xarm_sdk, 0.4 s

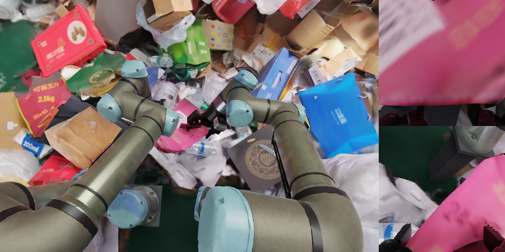R 295 -3 397, -39 49 -78, 14 87 47, 88. L 281 185 403, -41 -6 -91, -91 -5 41, 52. Camera 62 18 1253, 29 1 -96, 5 -100 0
right.set_servo_cartesian([295.3, -3.5, 396.8, 148.8, -23.7, -175.3])
right.set_gripper_position(850)
left.set_servo_cartesian([281.2, 185.2, 403.1, 155.8, -2.0, -86.2])
left.set_gripper_position(506)

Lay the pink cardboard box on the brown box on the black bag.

right.set_servo_cartesian([294.2, 24.3, 396.5, 147.7, -21.4, -176.0])
left.set_servo_cartesian([284.0, 210.9, 405.1, 158.0, -1.6, -87.5])
left.set_gripper_position(507)
